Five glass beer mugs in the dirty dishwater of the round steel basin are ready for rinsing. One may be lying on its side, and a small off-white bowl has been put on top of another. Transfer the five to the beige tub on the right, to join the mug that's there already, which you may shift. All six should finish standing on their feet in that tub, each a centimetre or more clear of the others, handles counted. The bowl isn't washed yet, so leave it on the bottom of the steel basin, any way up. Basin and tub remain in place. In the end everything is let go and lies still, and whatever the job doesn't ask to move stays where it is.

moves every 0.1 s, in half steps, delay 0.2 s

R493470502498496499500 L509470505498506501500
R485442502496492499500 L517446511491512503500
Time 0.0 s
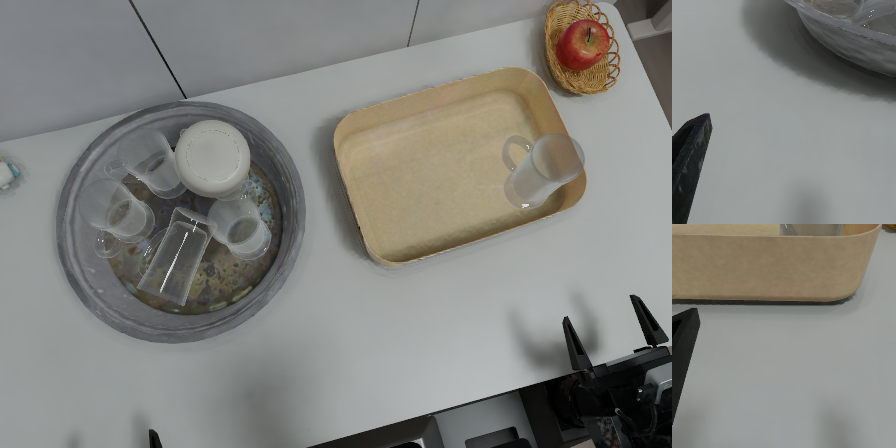C576 R590681266471502596595497529092 L428687222473514595596493528092

R473404515492488498500 L522406525486518504500
R466388530488486498500 L525386537484520506500
R461384553484486497500 L519374554484524504500
R455390568480484496500 L505376562485520502500
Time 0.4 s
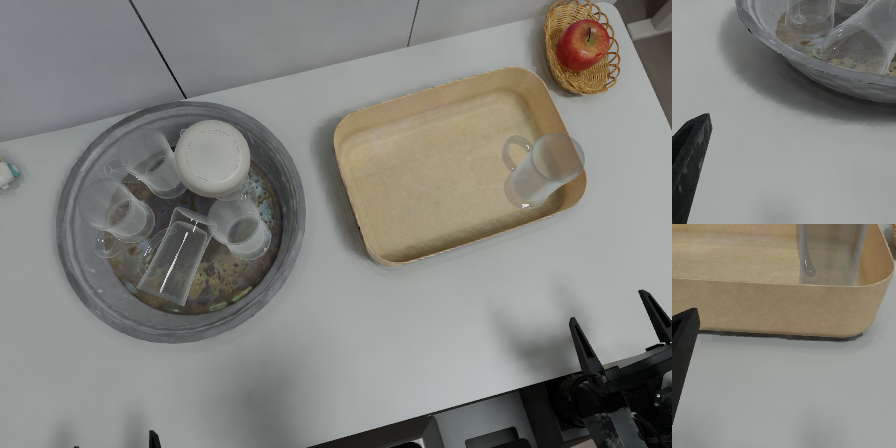C576 R586663267463502593593497537092 L434670226486518597599499514092

R451408581478484496500 L504382578485528500500
R449422589480486496500 L495386586487528500500
R462454578482490497500 L455400587490512497500
R467476563486492498500 L466412588493522496500
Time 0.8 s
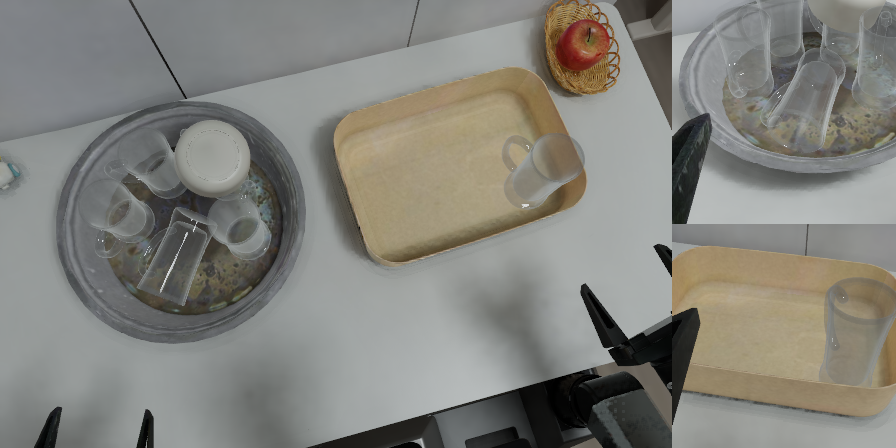C576 R579643276454507589589498546092 L436648237501525597600502498092

R488496540490500497500 L461442568495514496500
R492502519494498498500 L470464552497512497500
R500504508 L482486526497504497500
R501500504 L492498512
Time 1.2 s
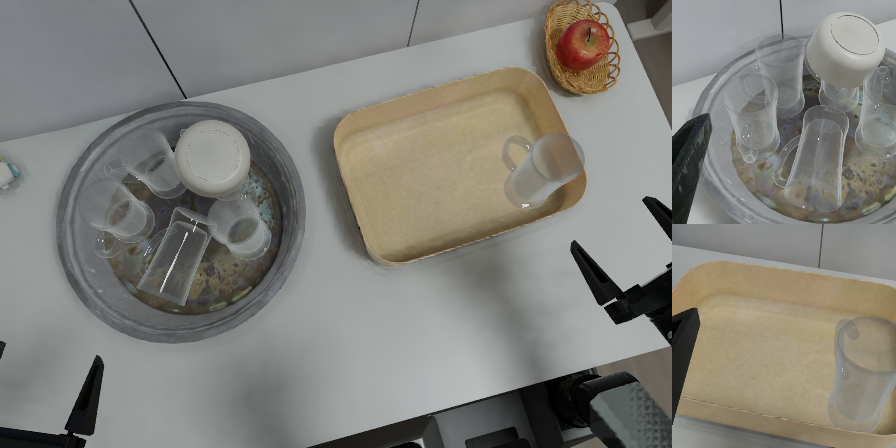C576 R574638285451513586587500550092 L430631251513527595599502486092

L499504504
L499506502
L499506502
L499506504
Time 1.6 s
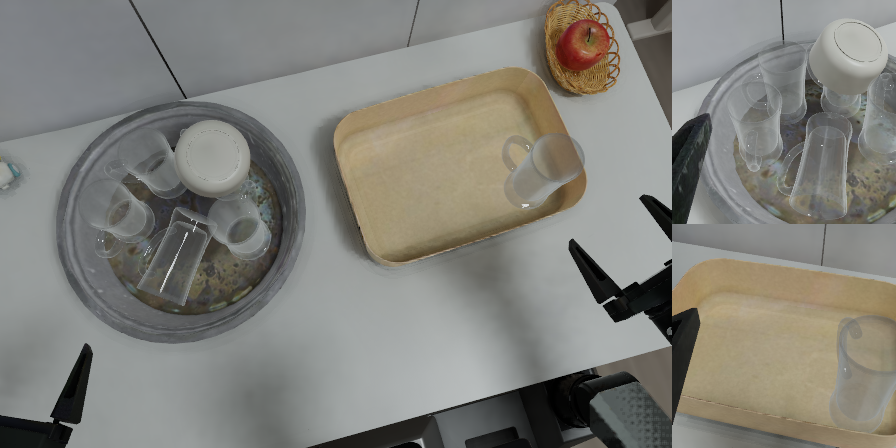C576 R573638285450514586586500550092 L429630253514528595599502485092

L499506504
L499504502
hold
hold
L494518515
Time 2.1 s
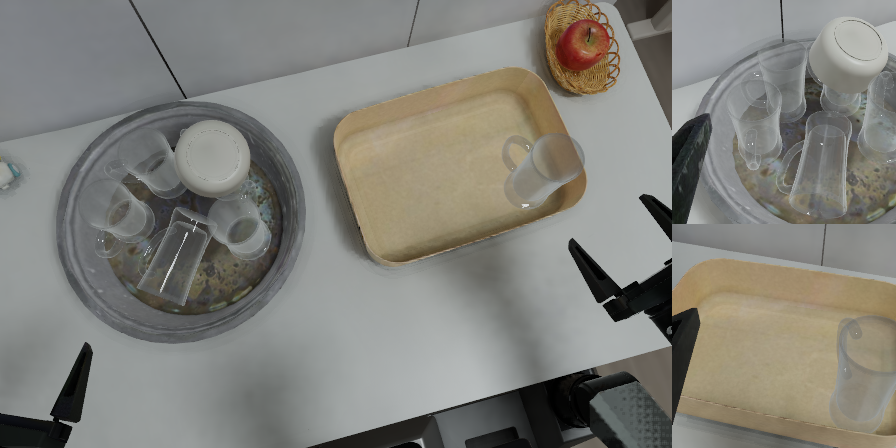C576 R573638286450514586586500550092 L429630253514528595599501485092

L487536530498498499500
L479564550
L477580562496498499500
L475594570492494498500
L476598572494494498500
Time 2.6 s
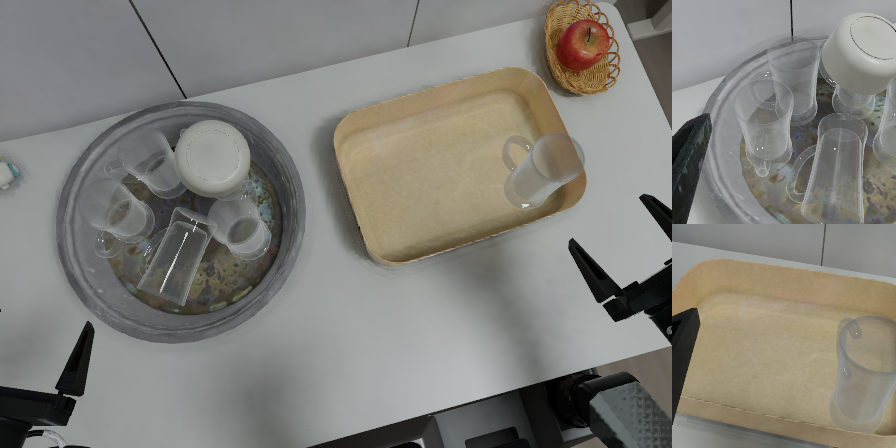C576 R573638286450514586586500550092 L424639262512528595599502487092

L480598575496496499500
L480602575494496498500
L485592571495496496500
L489584564495496496500
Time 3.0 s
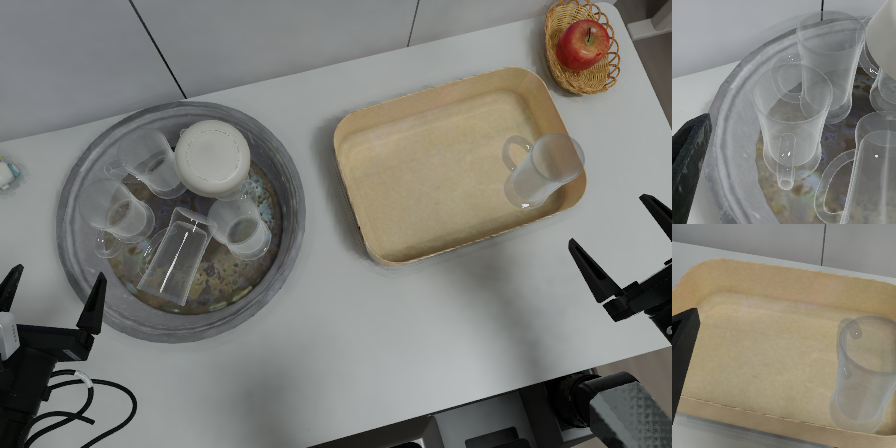C576 R573638286450514586586500550092 L419657277507530595600502492092

L496560549
L500542535
L501518517
L503506505
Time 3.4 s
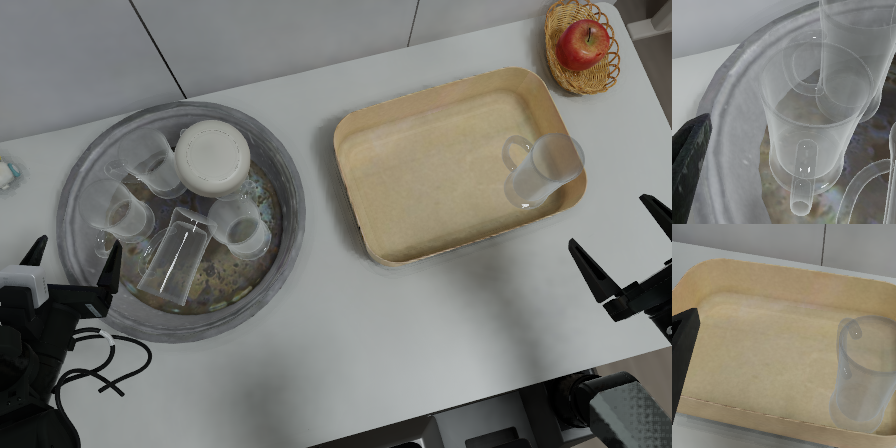C576 R573638286450514586586500550092 L417669286506532595600500494092

hold
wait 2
L501514519496500501500
L502532536491500502500
L503550553489502501500
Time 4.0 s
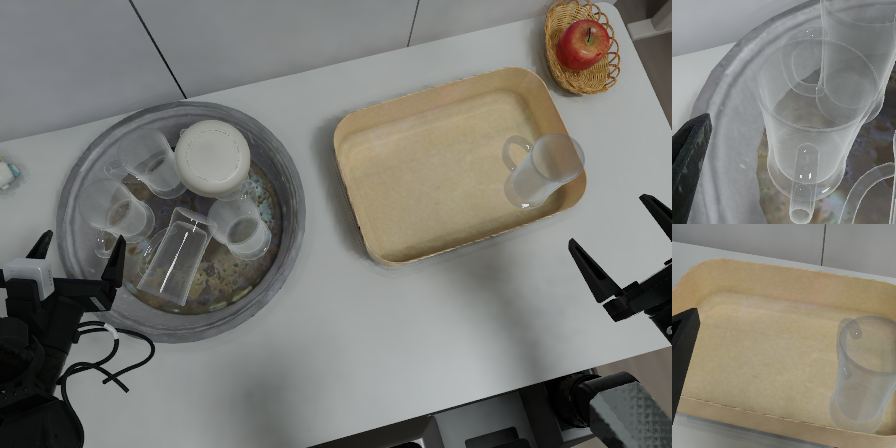C576 R573638286450514586586500550092 L417671288506533594600500494092

L506554558489502501500
L505548552491502502500
L506536543494502500500
L502526534496500501500
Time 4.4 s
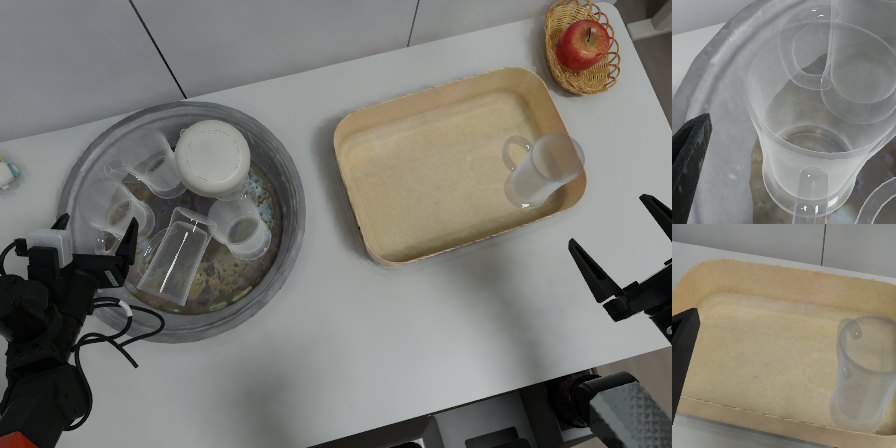C576 R573638286450514586586500550092 L418680297506540592600500494092

L502520528496500501500
L502510515
L500502506
L499500502500500500460
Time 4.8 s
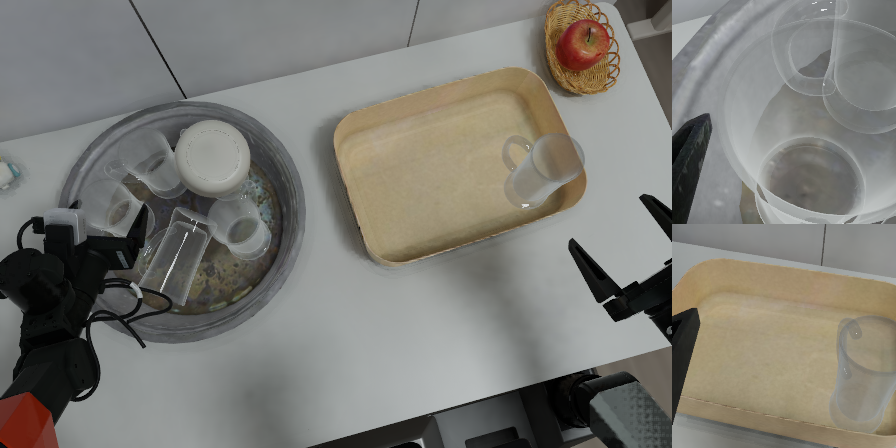C576 R573638286450514586586500550092 L418685303506543590600500494092

L499500502500500500460
L499500502500500500460
L498500501499500502460
L498482501499500502460
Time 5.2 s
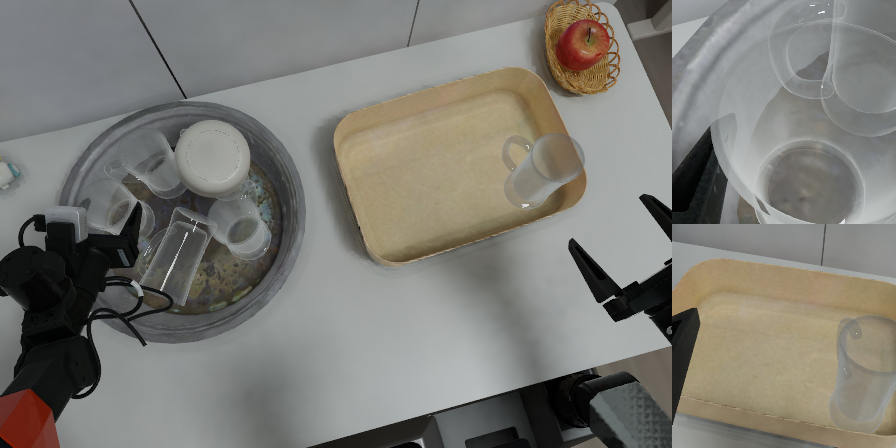C576 R573638286450514586586500550092 L418685304506543590600500493070

L498464499502500501460
L503440490503500503490
L506420481507502506490
L505424489512502508490
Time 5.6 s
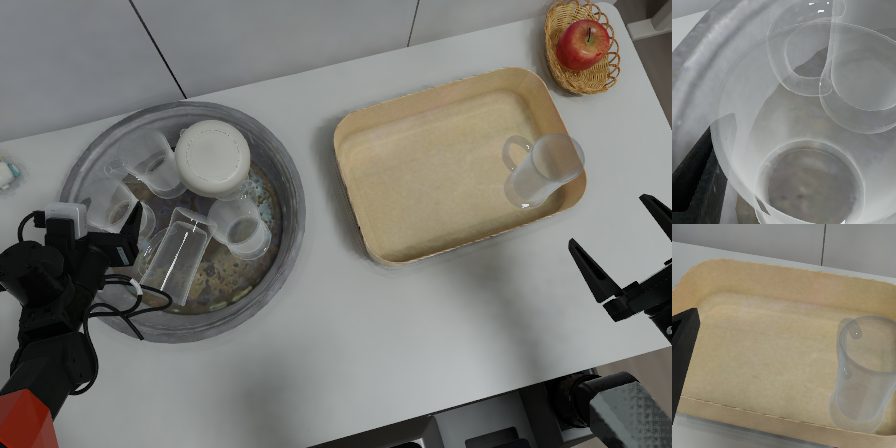C576 R573638286450514586586500550092 L418685303507547588600499493070

L502436501517502505490
L501458504512502503490
L501464502512502503490
L501464502512502503490
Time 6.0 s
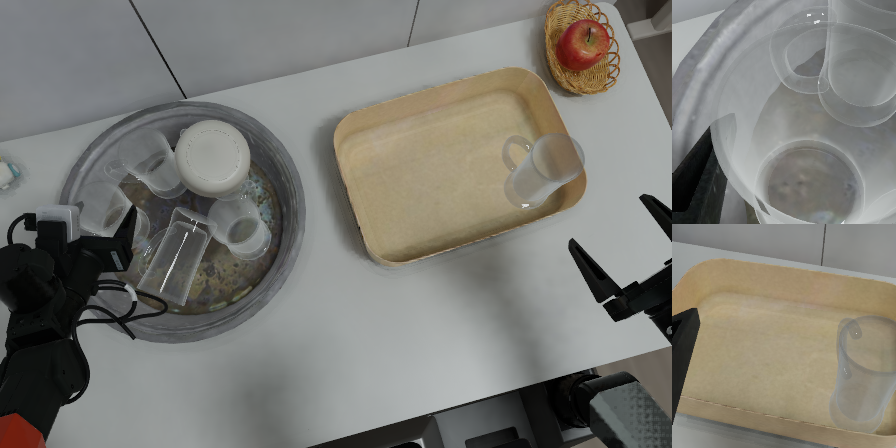C576 R573638286450514586586500550092 L419680301505548588600500494070

L501464504512502503490
L501470502508500502490
L501478502506500502490
L502488501
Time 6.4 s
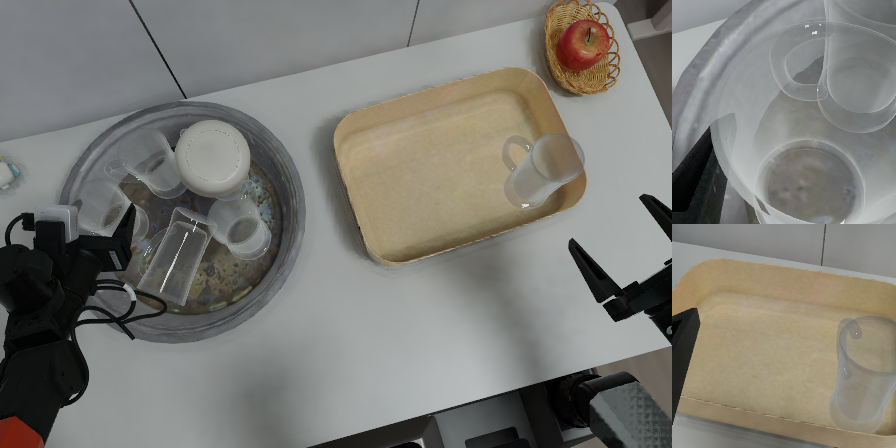C576 R573638286450514586586500550092 L419678301506546589600501493070

L500494500
hold
hold
hold
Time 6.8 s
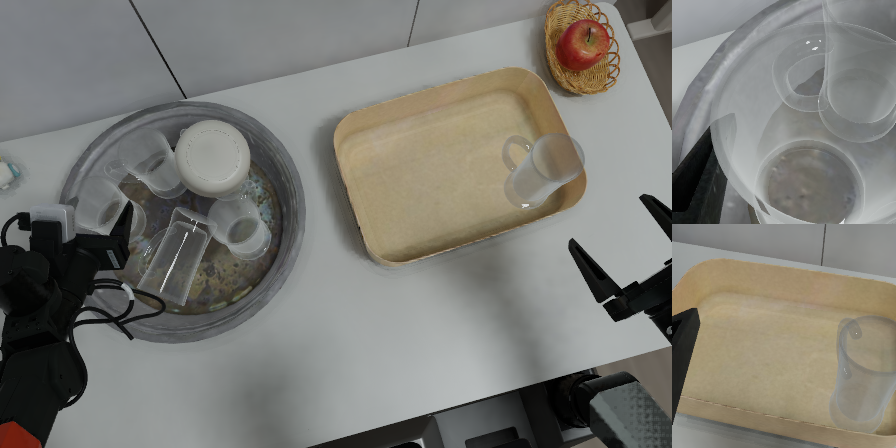C576 R573638286450514586586500550092 L419676301505544590600502493070

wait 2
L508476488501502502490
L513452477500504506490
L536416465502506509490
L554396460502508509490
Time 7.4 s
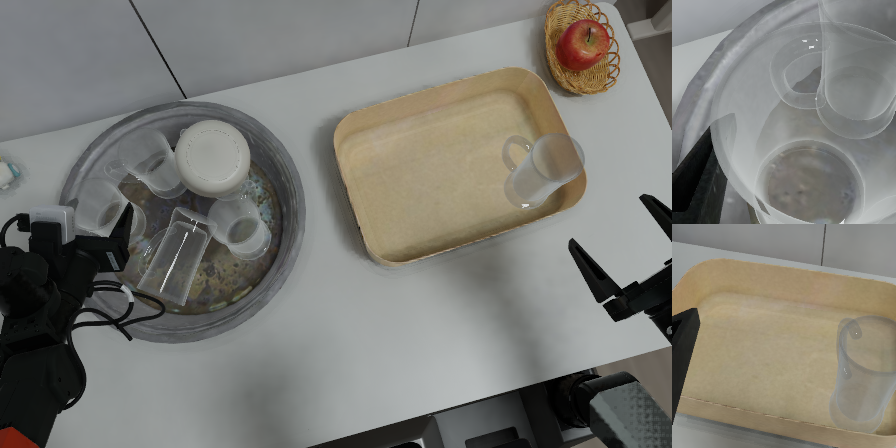C576 R573638286450514586586500550092 L420673299506545589600503492070

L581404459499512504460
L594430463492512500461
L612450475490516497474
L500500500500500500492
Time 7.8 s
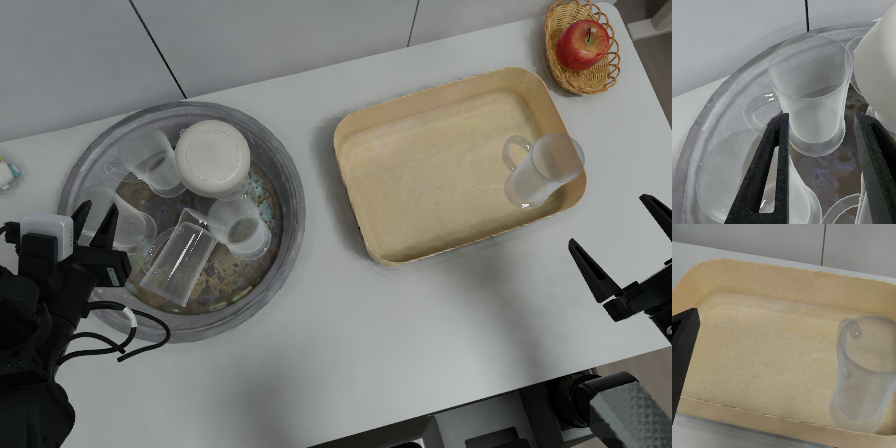C576 R573638286450514586586500550092 L434650292509542590599508486008

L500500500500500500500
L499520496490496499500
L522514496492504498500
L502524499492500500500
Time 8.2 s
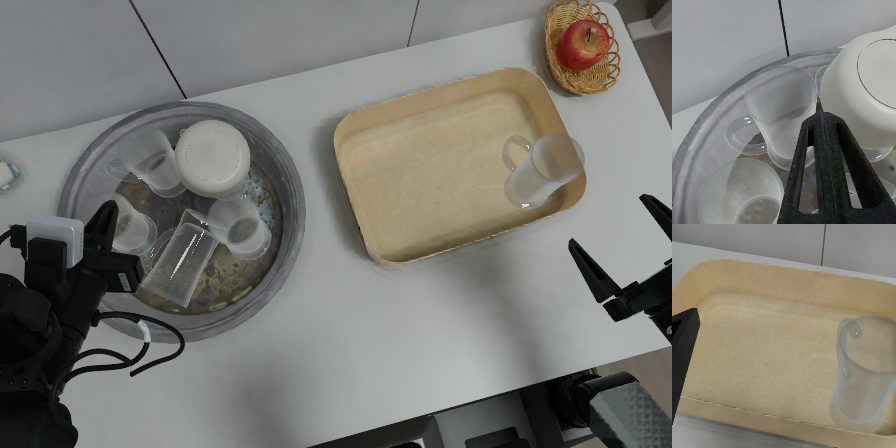C576 R573638286450514586586500550092 L438644291511538592598509485000

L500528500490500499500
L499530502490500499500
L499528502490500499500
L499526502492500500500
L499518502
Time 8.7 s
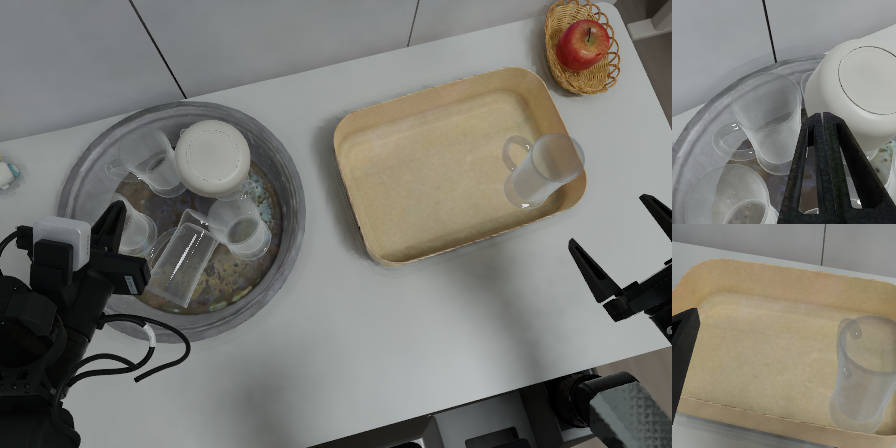C576 R573638286450514586586500550092 L439643291512538592598509484000

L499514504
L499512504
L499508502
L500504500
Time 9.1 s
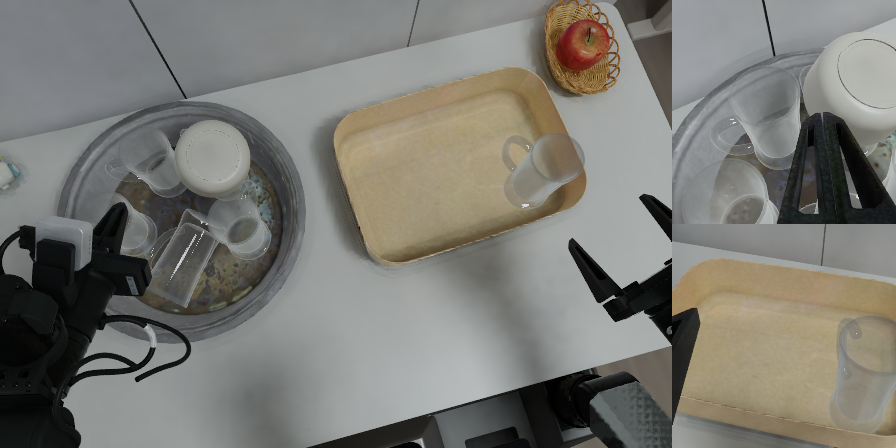C576 R573638286450514586586500550092 L439644291512540591598508483000

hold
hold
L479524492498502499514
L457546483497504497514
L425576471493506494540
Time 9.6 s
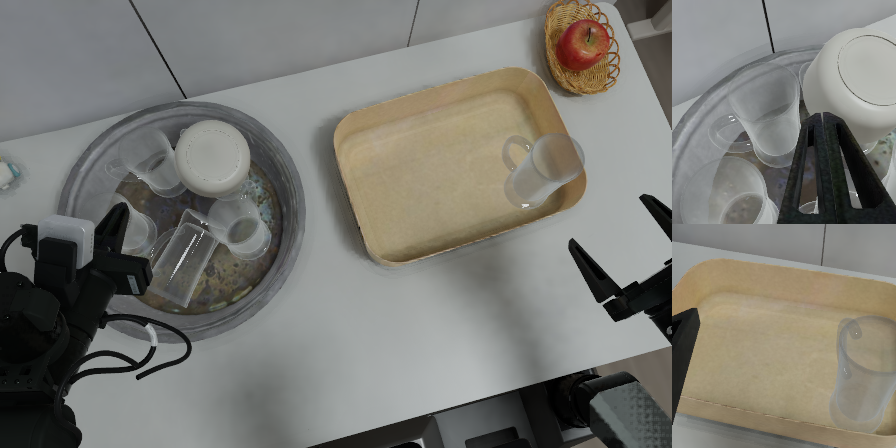C576 R573638286450514586586500550092 L439646291514540590598508481004

L406588464496506493540
L401598467494502492540
L411602476493504494540
L439588494493502494532
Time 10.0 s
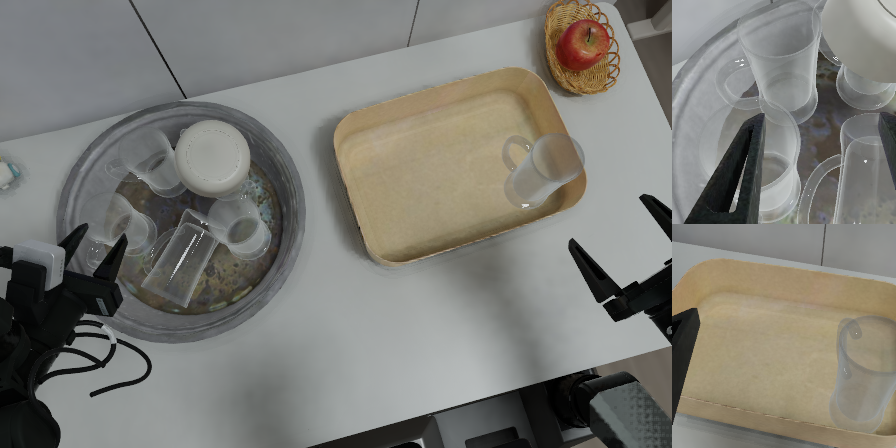C576 R573638286450514586586500550092 L425663285523543588596502474059

L462568508495498496516
L487530509
L495508503
L498496501
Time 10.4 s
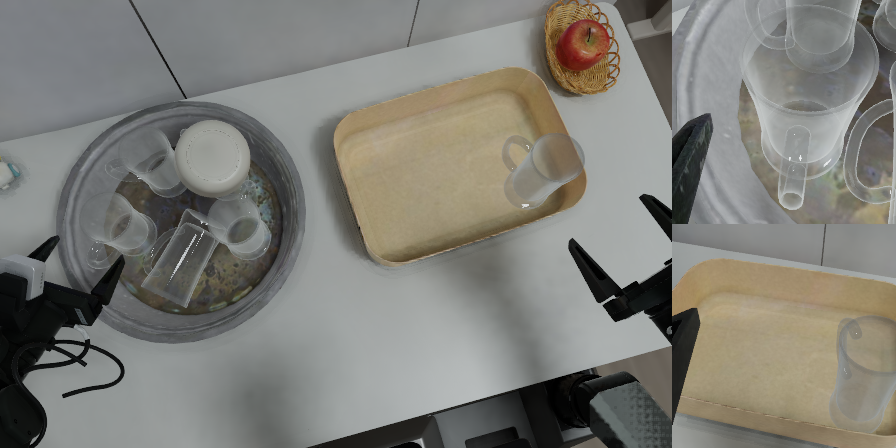C576 R573638286450514586586500550092 L416677285525545586596499473091

L499496502
L498494501
L498496499
hold
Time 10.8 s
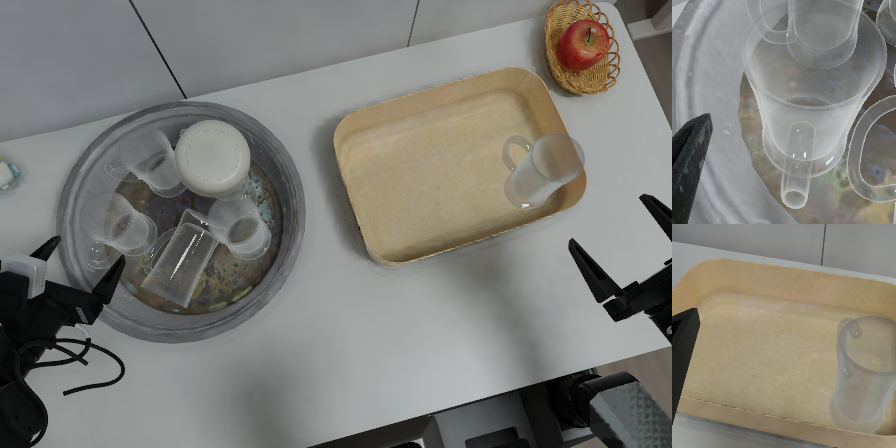C576 R573638286450514586586500550092 L416677285525545586596499473091

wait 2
L506516521
L512534543
L521554550
L521558548495502496500
L518544537
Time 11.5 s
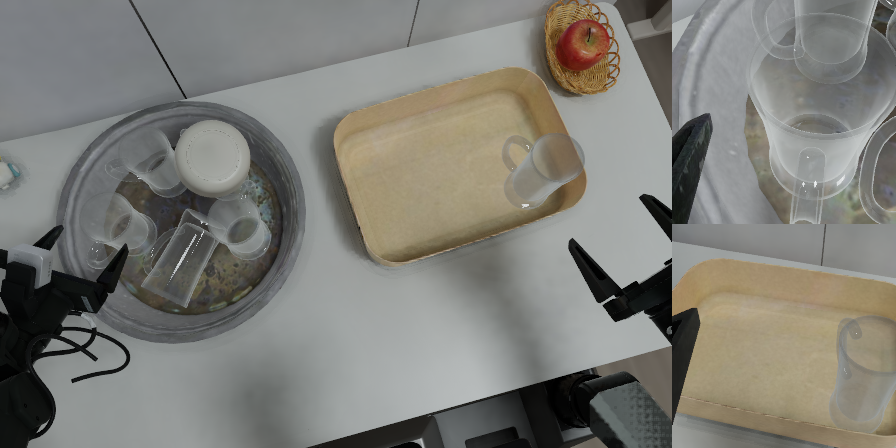C576 R573638286450514586586500550092 L417680291524544587596501473091

L514536529
L508520517
L505512506
L502506501500500500460
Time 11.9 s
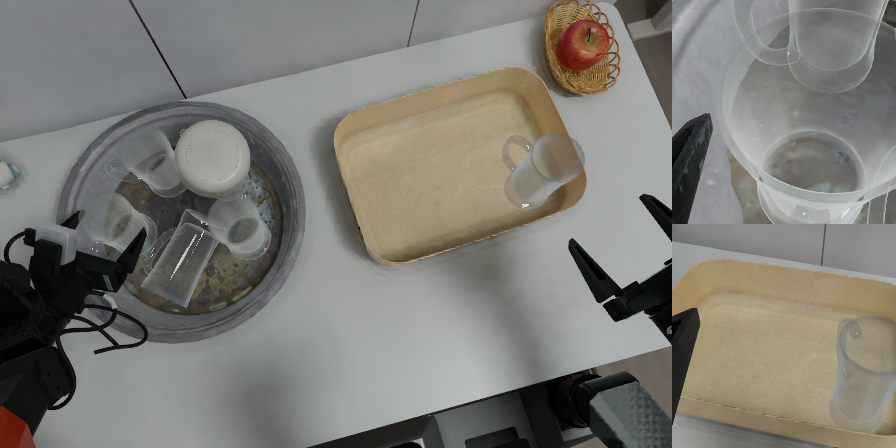C576 R573638286450514586586500550092 L419686297525544586596500472091

L502506501500500500460
L502506501499500498460
L504508501499500498460
L501490502498500499460
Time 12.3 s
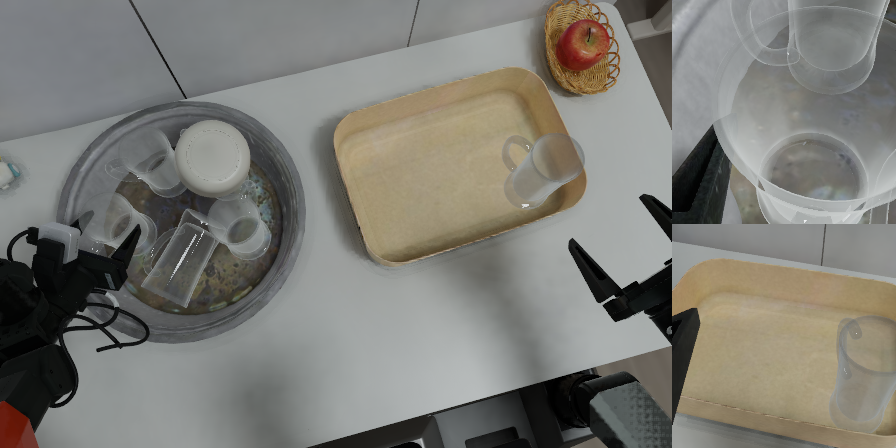C576 R573638286450514586586500550092 L419686297525544586596500472069

L503472503498500499460
L512450502502502501490
L519430499506502502490
L515436500510502503490
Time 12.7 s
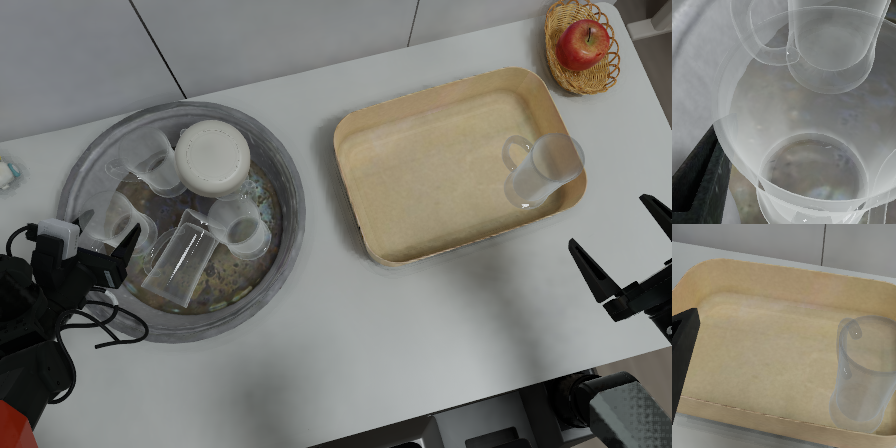C576 R573638286450514586586500550092 L420686298525546585596498472069

L509442505513502504490
L503458503513502504490
L501462504512502503490
L501462504512502503490
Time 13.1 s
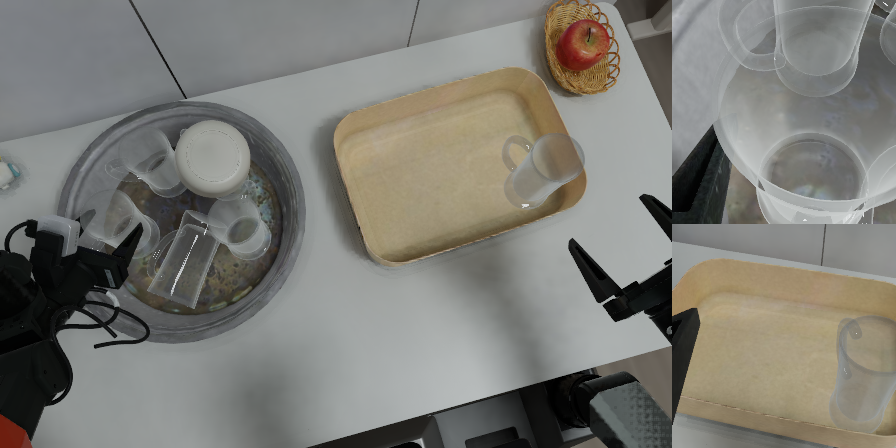C576 R573638286450514586586500550092 L422683297526548584596497472069

L501462504512502503490
L499470502510500503490
L499482502506500502490
L499492502
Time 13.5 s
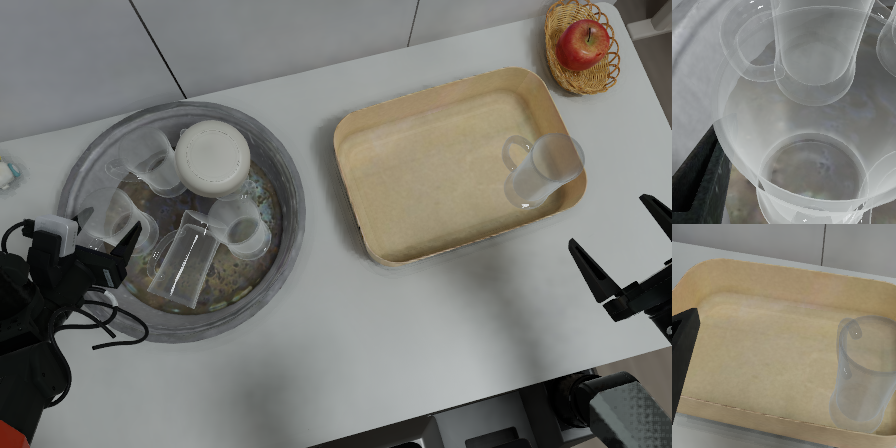C576 R573638286450514586586500550092 L422679297525545585596499472069

hold
hold
hold
hold
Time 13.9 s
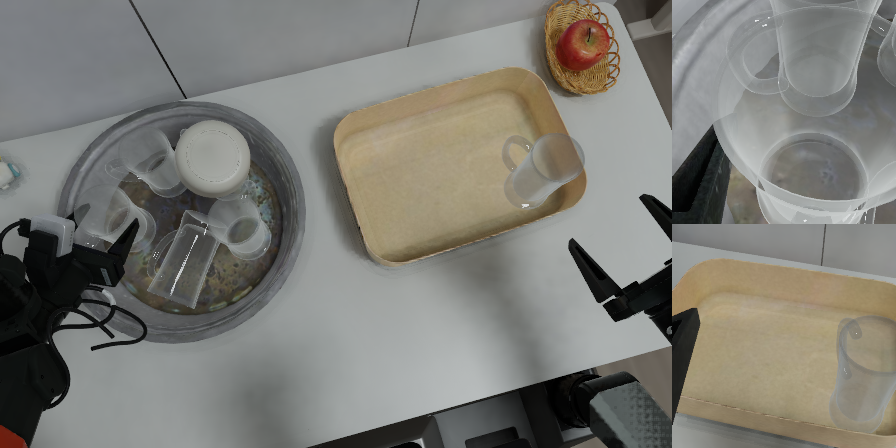C576 R573638286450514586586500550092 L422678297525545586596500472069

L510472495503502503490
L521444492504502507490
L549404483506504508490
L571384479508506509490
L595384476505508504490
L605392475504508501490
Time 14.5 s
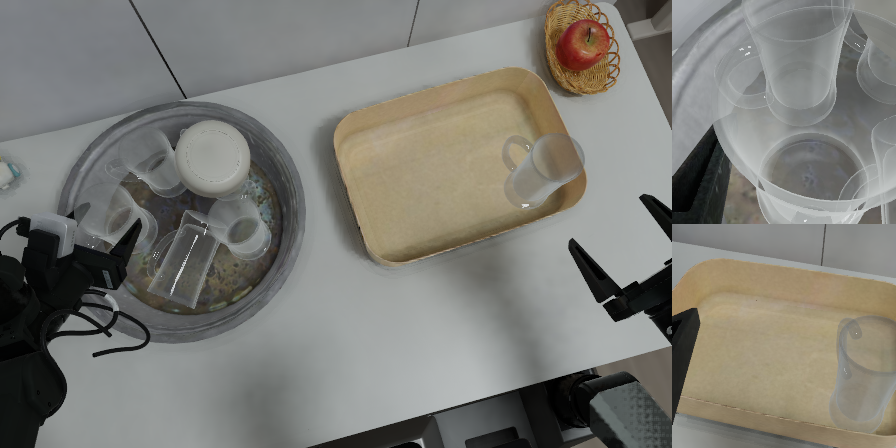C576 R573638286450514586586500550092 L428667295525546586596503471069

L624418485502510501490
L633438494501512498490
L645470510499514498490
L648492523498514499490
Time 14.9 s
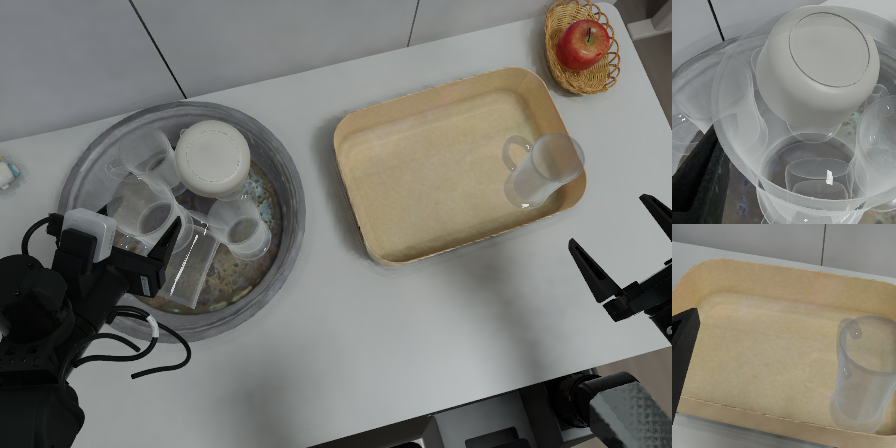C576 R573638286450514586586500550092 L452648291529545585594503466069

L649518534496514501490
L649534538494512500490
L647538539496510501490
L647538539498510501490
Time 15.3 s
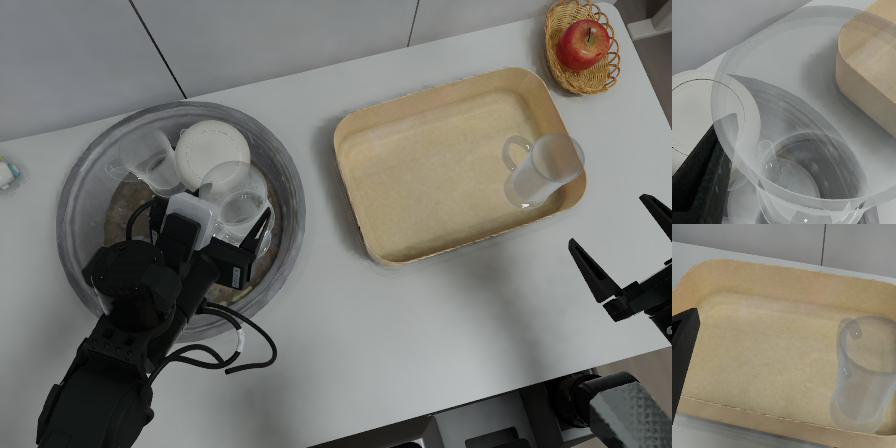C576 R573638286450514586586500550092 L476646294535545582592502460069

L645542537499510502490
L645546537500508500490
L644554534502508501490
L643558532502508501490
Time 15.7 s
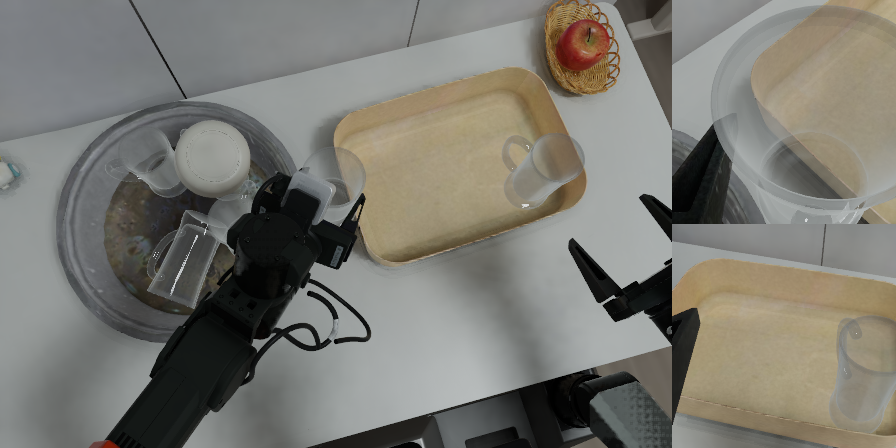C576 R573638286450514586586500550092 L506653302540545579589501454069

L638568528502506501490
L634574525502506501490
L626582519
L619586514501504498490
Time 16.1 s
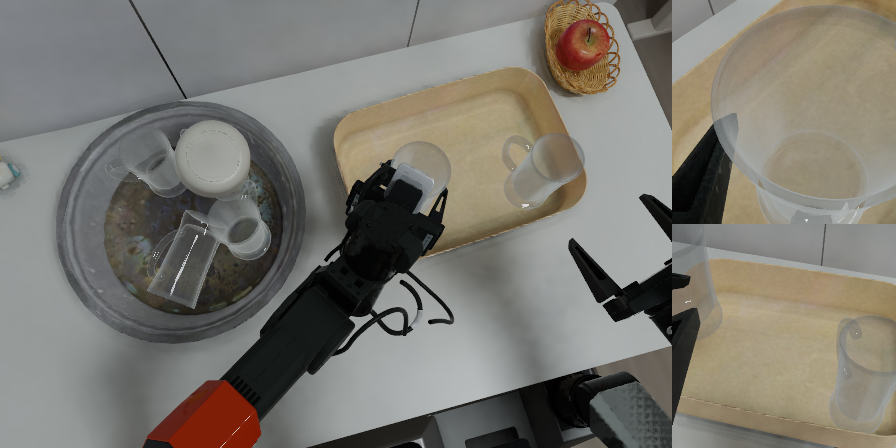C576 R573638286450514586586500550092 L529661306544544578587502450069

L597582504
L575576499499500498490
L547560497497498497490
L530548498
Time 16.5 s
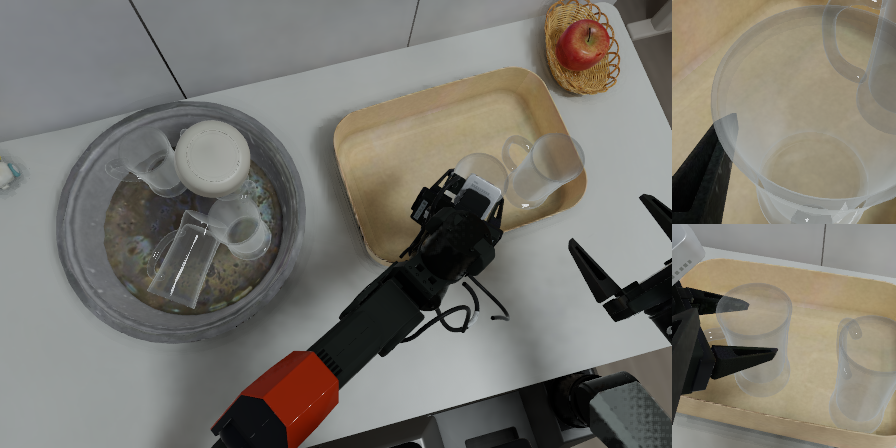C576 R573638286450514586586500550092 L550676308547543577585500448069

L512538502
L504534501
L500534500
L500530500
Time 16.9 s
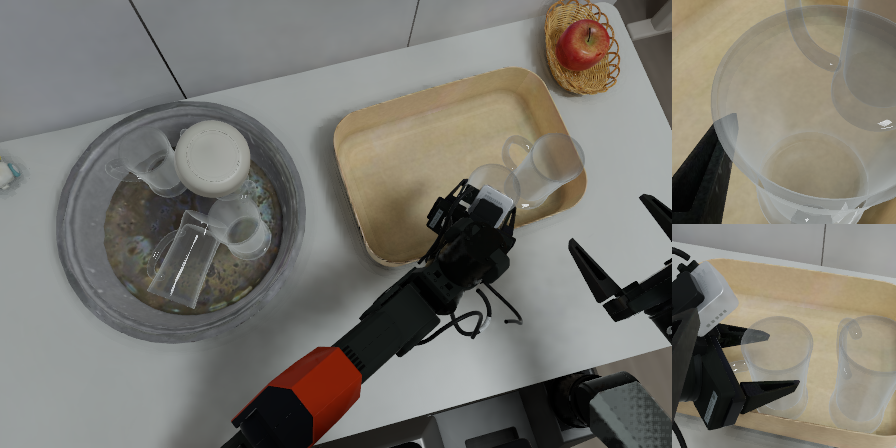C576 R573638286450514586586500550092 L555684308548543576585498448069

L500518500499498502516
L501518498498498501516
L499518498497498503513
L497524497496500505500
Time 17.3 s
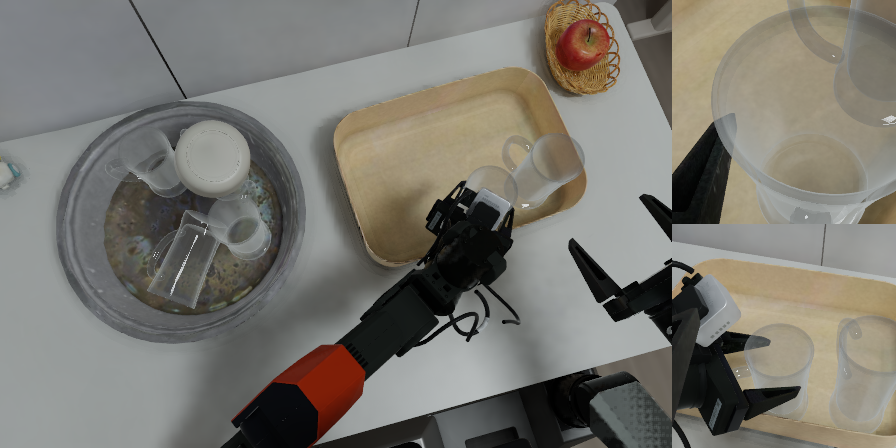C576 R573638286450514586586500550092 L556685308548541577586497448082

L497526497496500507500
L497526497496498507500
L499524498496500505500
L501520498
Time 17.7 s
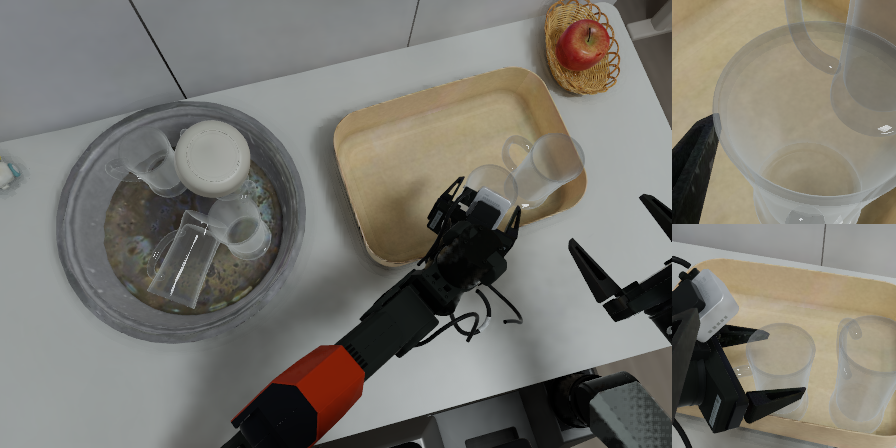C576 R573638286450514586586500550092 L556684308548541578586497449084

L500514500
L498512499
L500510500
L500508500
L500504500
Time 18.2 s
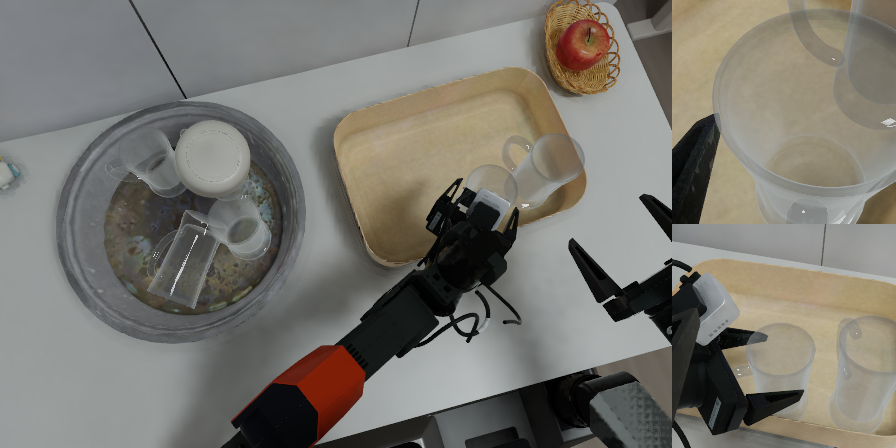C576 R573638286450514586586500550092 L555685308547542577586497449084

L500504500
hold
L496498493
L490492485
L479478467
L472448452
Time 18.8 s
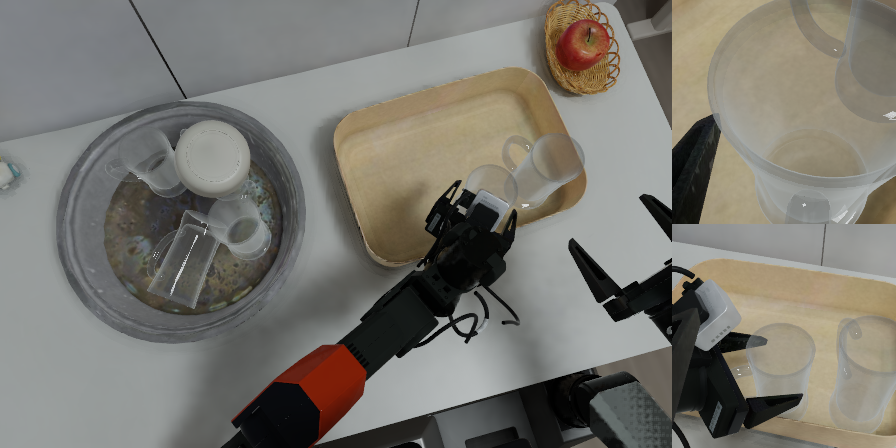C576 R573638286450514586586500550092 L555690307546545576586499449084

L459436442497496491500
L449434441489492488500
L426436453475482480507
L409440462463472470507
